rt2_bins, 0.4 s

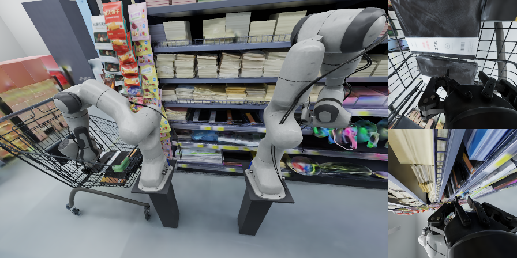R 321 -433 166, 61 71 -35, -23 -26 -94, 35. L 109 876 -163, 26 3 -97, -96 9 -25, 87. Camera -526 -7 689, 80 11 -58, 10 -99 -6

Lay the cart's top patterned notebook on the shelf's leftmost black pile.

0 128 128 128 128 128 128 153 131 128 121 128 124 128 1
